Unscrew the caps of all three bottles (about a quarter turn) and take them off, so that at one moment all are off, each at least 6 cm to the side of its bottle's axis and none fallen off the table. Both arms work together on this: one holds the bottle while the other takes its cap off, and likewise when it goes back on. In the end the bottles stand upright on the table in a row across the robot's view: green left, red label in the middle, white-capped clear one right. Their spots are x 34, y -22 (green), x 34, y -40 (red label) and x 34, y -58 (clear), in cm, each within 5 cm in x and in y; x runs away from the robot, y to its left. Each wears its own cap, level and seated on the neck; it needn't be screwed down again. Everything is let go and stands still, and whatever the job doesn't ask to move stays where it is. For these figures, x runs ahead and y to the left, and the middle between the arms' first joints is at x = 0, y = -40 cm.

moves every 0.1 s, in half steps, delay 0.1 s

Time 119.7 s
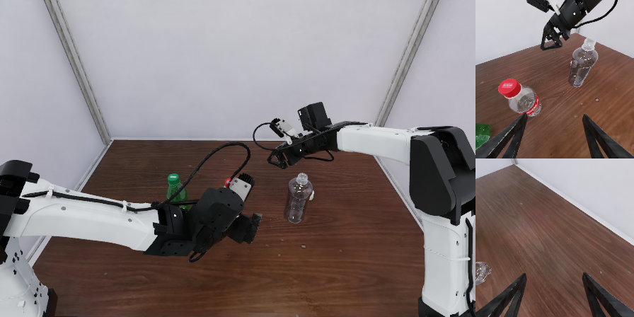C539 R536633415447571547567500575077 L509628356550544575583502444085

R618560445487450484500 L608546520536518470500
R610562415486450483500 L606540523533524473505
R606566388484450482500 L606528526531528472500
R584554383486452483500 L598500532526526472500
R564530395493454486500 L585484539522522474500
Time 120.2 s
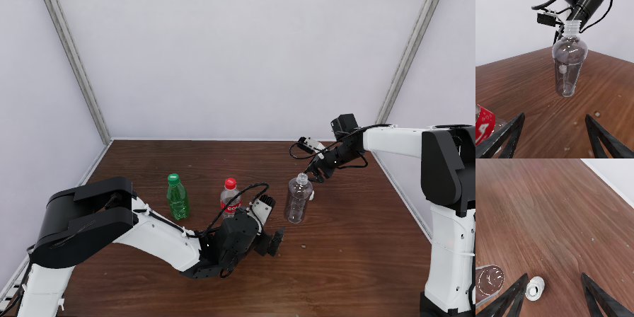C539 R562648405449582527550502587075 L525643360562527574576503435090

R524522427498462493495 L560480534515514482500
R497530451498468496495 L546486523510510488500
R482530469497478500500 L530496507505508494500
R479530478497486503500 L521504499503508497500
R481528479495490503500 L515510497503506500500
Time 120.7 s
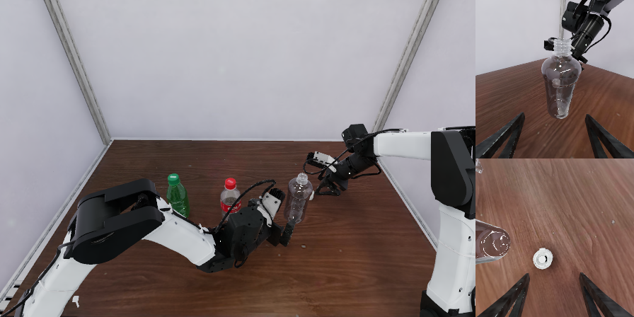C539 R566651399450584522537498593071 L532640365567517572574500432090

R481528479493492505500 L514510499
R481522482493492505500 L513510500
R483518483495492503500 L513512500
R483516480493492505500 L513510500
R483516480493492505500 L513510500
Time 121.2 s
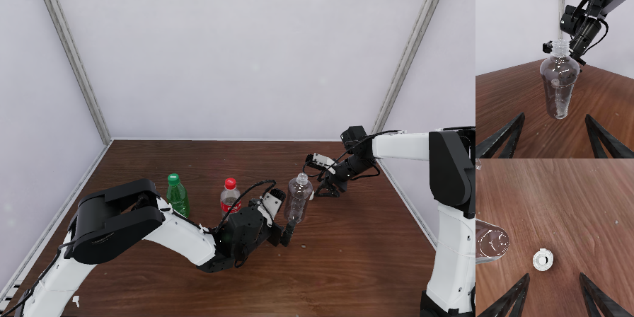C539 R566652399450584521536498593071 L532640365567517572573500432090

R483516480493492505500 L511510499
R483516480493494505500 L511510499
R483516480493494505500 L511510499
R484516482493494505500 L511510499
R484516479493494505500 L511510499
R484516479493494505500 L511510499
R484516479493494505500 L508504499
R484516479493494505500 L506498499
R484514482493494505500 L503494500
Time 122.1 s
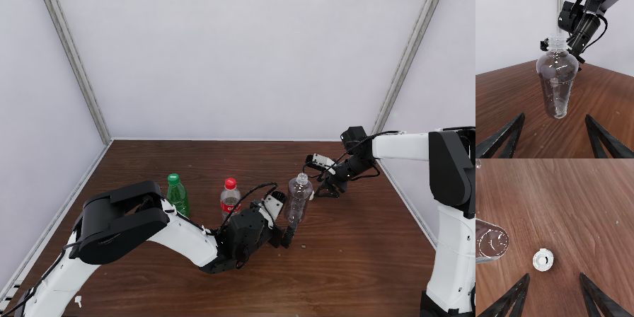C539 R566653398450584521536498593071 L533642365568517571572501431090

R486512483493494505500 L503494500
R486510486495494503500 L503496500
R487510487495494503500 L502496501
R487510487495494503500 L502496501
R487508487495496503500 L502496501
R487508487495496503500 L502496501
R487508487495496503500 L502496501
R489508488495496503500
R489508488495496503500
R489508488495496503500
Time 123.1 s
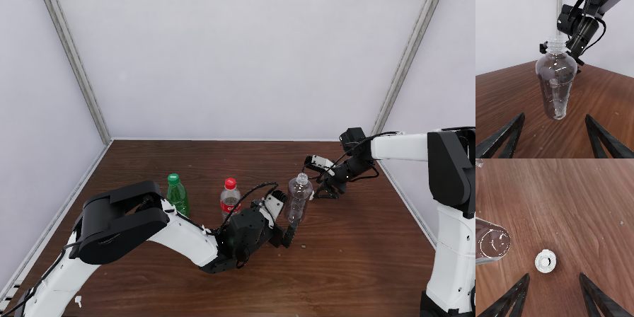C539 R565653398450584520535498594070 L534641365568517571572501431090

R489508488495496503500
R490508487495496503500
R490508487495496503500
R493504489495496503500
R495504491
R496504492
R496502492
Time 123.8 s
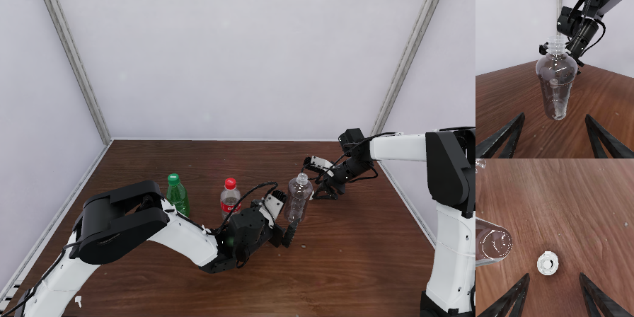C539 R564654397449584519534500594071 L534641365568517571572501431090

R498500493
R498500493
R497500495
R497500495
R497500495
R497500495
R498500493
R497500495
R498498496
hold
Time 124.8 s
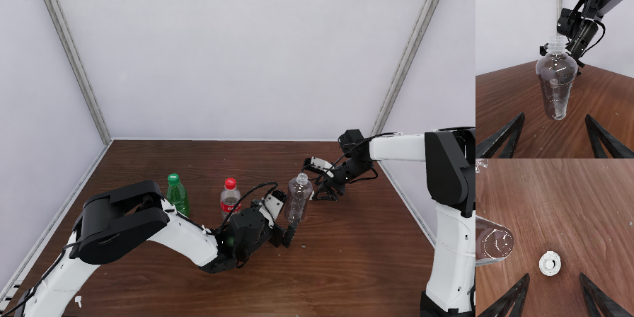C539 R564655396448584517534501594070 L534641365568517571572501431090

hold
hold
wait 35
R496506502 L511492506501500496500
R492512504 L520484514504500493500
R482528506 L532492527504500493500
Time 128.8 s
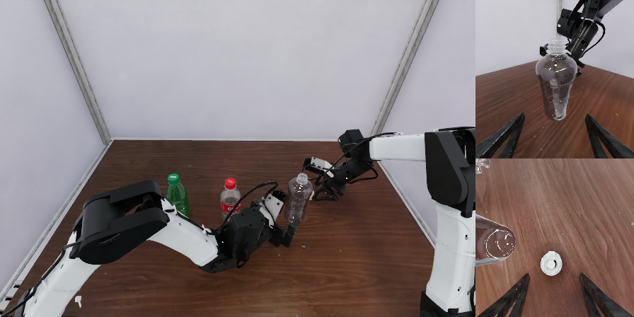C539 R563654396448584517533502594070 L535640366569515571572500431090

R473542511 L538508539505500494500
R471554513500502500488 L540528546505500497500
R474558512498504499488 L541538547504500498500
R484546510500506500489 L536534541504502498500
R492536509500506500500 L536524532
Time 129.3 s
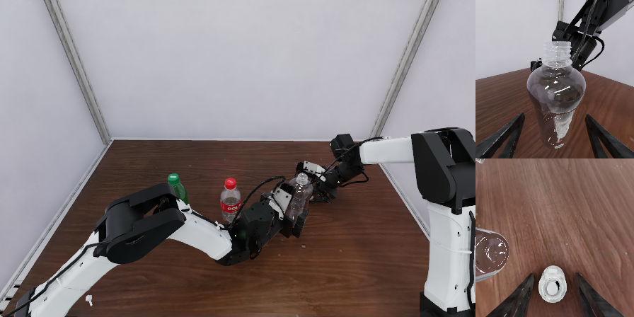C539 R558659398447583517531500595058 L543642375568509572573499432090

R500536500497506497500 L526516522
R504536495495506496500 L518512515502502501500
R506536492494506495500 L508514506
R508536491492506494500 L503520503501502506500
R509536489492506494500 L497532497498502509500
